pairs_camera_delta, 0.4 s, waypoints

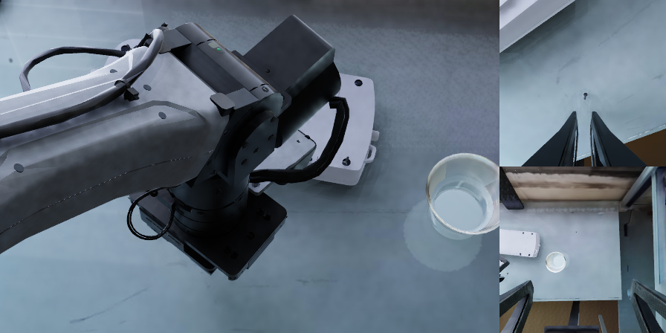R 281 -68 489, 1 -8 100, 100 7 0, 98. L -35 63 722, -5 42 91, 78 58 -23, 16. Camera 719, 3 -41 -91

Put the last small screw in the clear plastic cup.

R: position x=+0 y=+0 z=+0 grip=+1 | L: position x=+9 y=+4 z=+26 rotation rx=-0.5 ry=+0.5 rz=-0.2 grip=+1
